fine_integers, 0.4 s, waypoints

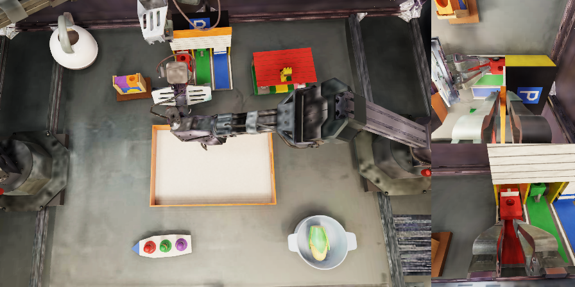R 261 72 16, 91 4 -42, 4 -100 0, 14. L 304 87 134, 1 -26 -97, 100 3 0, 8. Camera -108 -17 725, 22 1 -98, -4 -100 -2
26115,7156,1571,-26277,-567,-16822,1378,30375,8660,13354,20529,21058,-2702,782

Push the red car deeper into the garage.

30163,6710,1607,-25617,-279,-17942,1264,30375,8662,13346,20548,21054,-2684,0
